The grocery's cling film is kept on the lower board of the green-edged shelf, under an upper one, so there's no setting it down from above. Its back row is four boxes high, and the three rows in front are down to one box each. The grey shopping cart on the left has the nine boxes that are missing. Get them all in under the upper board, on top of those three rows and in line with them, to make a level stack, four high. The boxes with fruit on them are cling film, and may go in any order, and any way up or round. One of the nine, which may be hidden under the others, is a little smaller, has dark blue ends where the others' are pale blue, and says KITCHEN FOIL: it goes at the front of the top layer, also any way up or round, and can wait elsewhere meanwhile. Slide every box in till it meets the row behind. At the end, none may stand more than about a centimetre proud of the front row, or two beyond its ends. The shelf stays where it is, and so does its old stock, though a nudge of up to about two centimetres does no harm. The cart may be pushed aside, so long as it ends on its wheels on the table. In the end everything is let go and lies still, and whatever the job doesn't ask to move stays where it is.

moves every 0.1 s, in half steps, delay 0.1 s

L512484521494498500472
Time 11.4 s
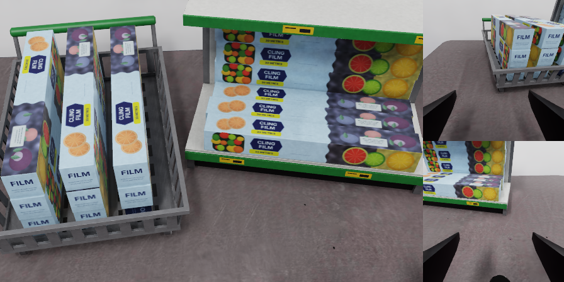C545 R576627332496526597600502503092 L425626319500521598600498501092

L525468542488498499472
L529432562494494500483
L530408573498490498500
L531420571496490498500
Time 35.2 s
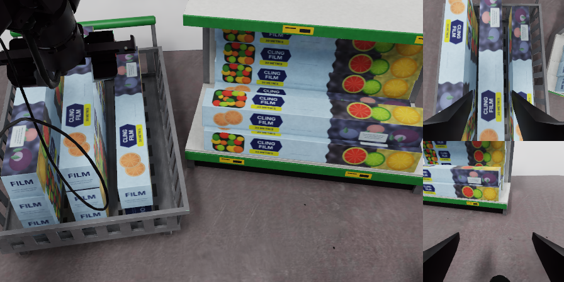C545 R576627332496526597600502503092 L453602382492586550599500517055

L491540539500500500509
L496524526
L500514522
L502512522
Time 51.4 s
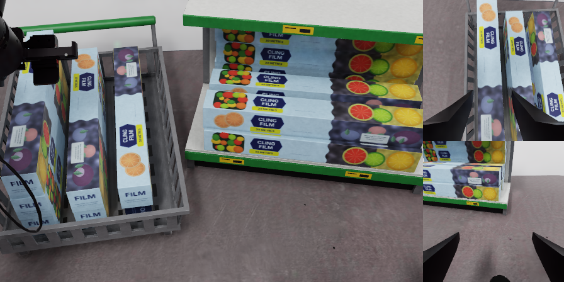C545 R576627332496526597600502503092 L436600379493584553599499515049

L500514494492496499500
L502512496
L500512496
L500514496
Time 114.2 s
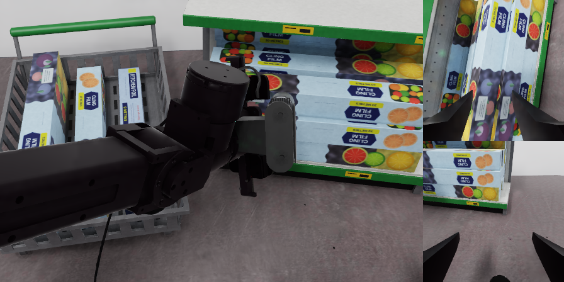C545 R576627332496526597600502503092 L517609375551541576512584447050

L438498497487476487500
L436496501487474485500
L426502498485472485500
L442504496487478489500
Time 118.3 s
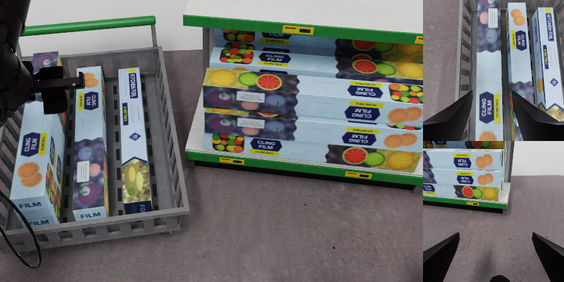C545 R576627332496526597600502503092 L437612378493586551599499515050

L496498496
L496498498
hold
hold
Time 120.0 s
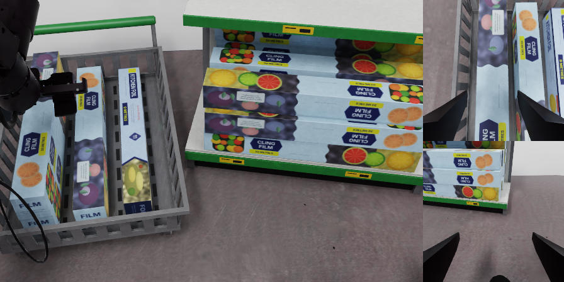C545 R576627332496526597600502503092 L434621386491586550599500517064

L499516516
L501514512
L501508508
L502506506
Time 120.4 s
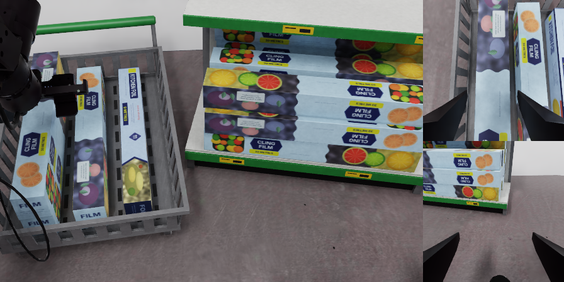C545 R576627332496526597600502503092 L434623388491586550599500517064

L502504504
L502506504
L502506502
L502504502
hold
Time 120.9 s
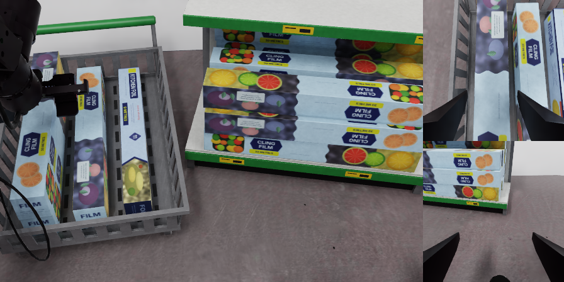C545 R576627332496526597600502503092 L434623389492586551599500516064

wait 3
L500502500
hold
L500504500
L498506500
L498504500
hold
hold
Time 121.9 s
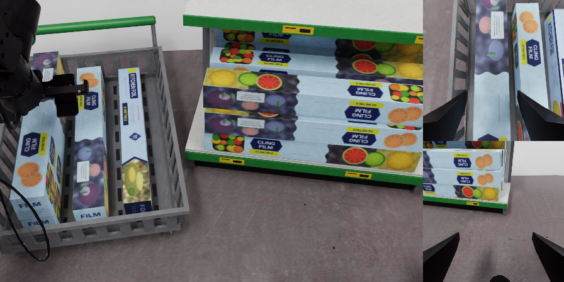C545 R576627332496526597600502503092 L434624389492586551599500516064

hold
L500502498498500498460
L500502498500500498460
L500502498500500500460
L502500498500500500462
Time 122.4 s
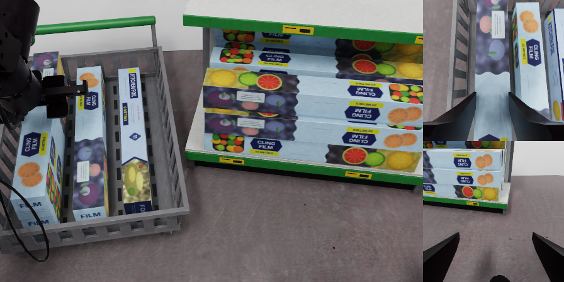C545 R576627332496526597600502503092 L434624389493586551599499516037

L500500498500500500464
L498500498500500500464
L500500498500500500464
L500498498
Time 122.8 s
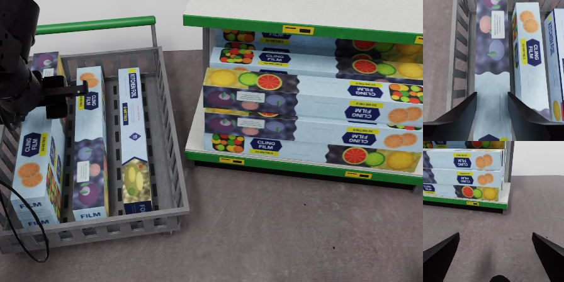C545 R576627332496526597600502503092 L434624389493586551599499516037

L500496498
L500488498
L500480498
L500466496
L502454496
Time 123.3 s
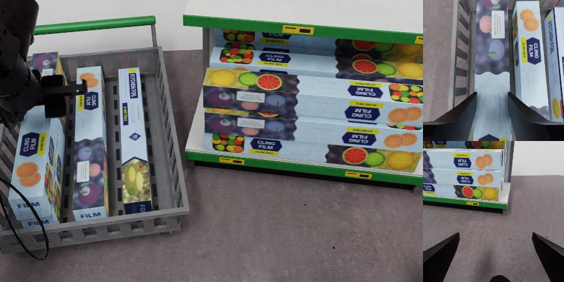C545 R576627332496526597600502503092 L434623388493587549599499516037

L502456498
L500462500
L500470502
L502474506506498500490
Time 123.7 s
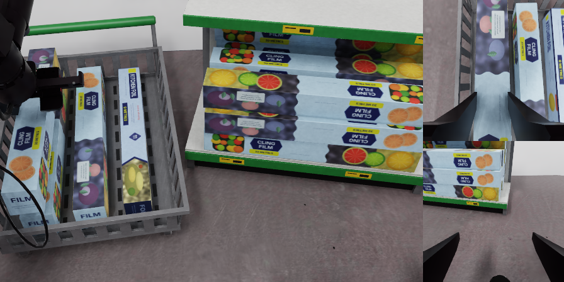C545 R576627332496526597600502503092 L433619386493588548599500516037

L501478508506498500490
L499482508506498500490
L499486508506498500490
L499486508
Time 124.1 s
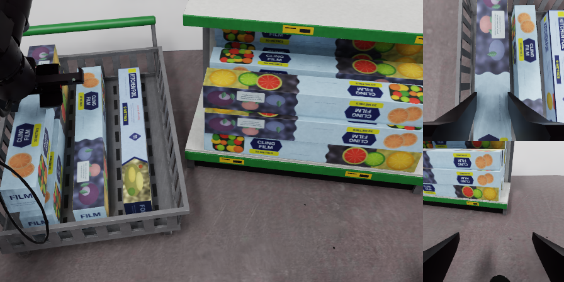C545 R576627332496526597600502503092 L434617386492588548599500516037

L499486508
L500490506
L500494504
hold
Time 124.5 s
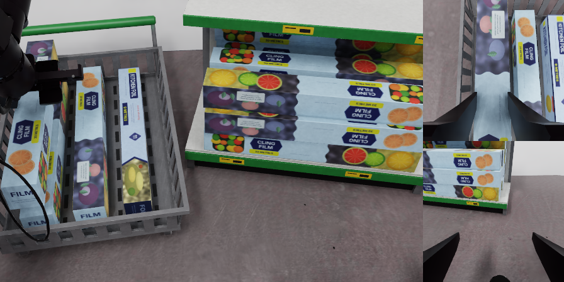C545 R576627332496526597600502503092 L433616387492587549599500516037

hold
hold
L513486483506508504490
L527476466511514511490
L539470459515520517490
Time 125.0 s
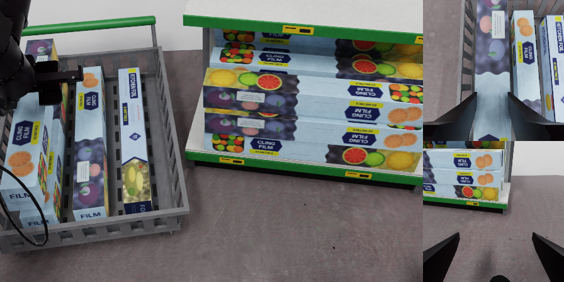C545 R576627332496526597600502503092 L435614384491585552599502514037

L539472461515522517490
L537476457516522521490
L542474451518524523490
L531480466515518517490
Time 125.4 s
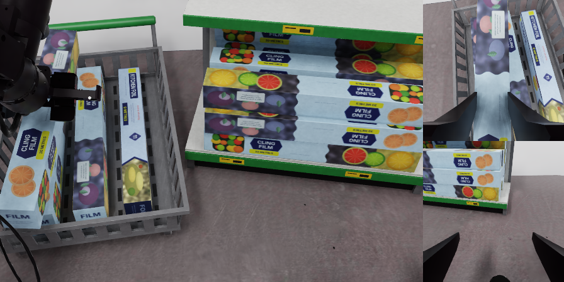C545 R576627332496526597600502503092 L443609376490579561599511502037

L535480469517520517490
L537484461520522522490
L528486470515516517490
L534484473517518517490
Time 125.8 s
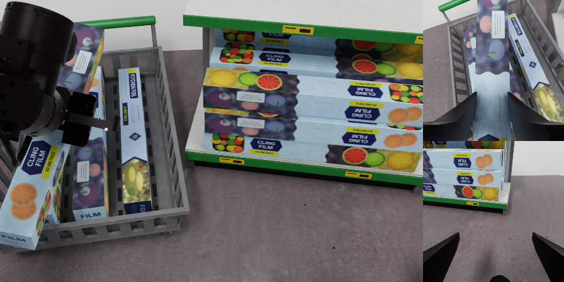C545 R576627332496526597600502503092 L452605367492570571596524488037

L537488465520520522490
L550488456524528526490
L555484462526530526490
L552484470528526526490
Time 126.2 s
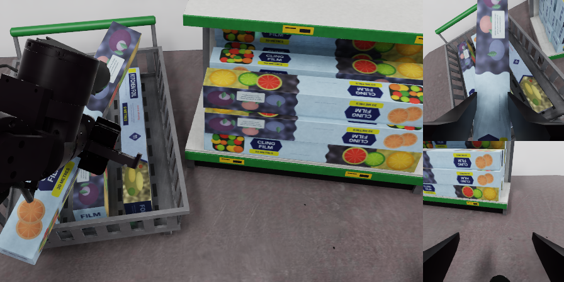C545 R576627332496526597600502503092 L458603361494560580591537479037

L554486474528526526490
L558488482526526526490
L559488487526526526490
L565490495526528526490
